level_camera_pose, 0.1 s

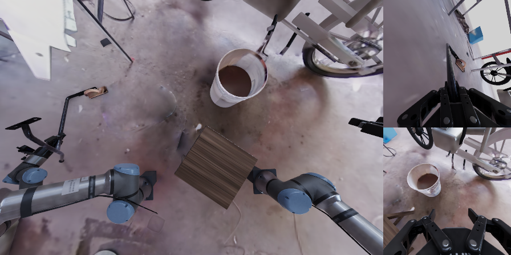R 561 334 39, -1 89 46, 100 0 3, 88. L -934 805 -22, 17 56 81, 45 -78 44, 24. Camera 941, 2 100 4, 100 -2 0
R640584260499589546600500503088 L266701245517556581545422544024

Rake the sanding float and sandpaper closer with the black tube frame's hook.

L268701237517556581545422544000
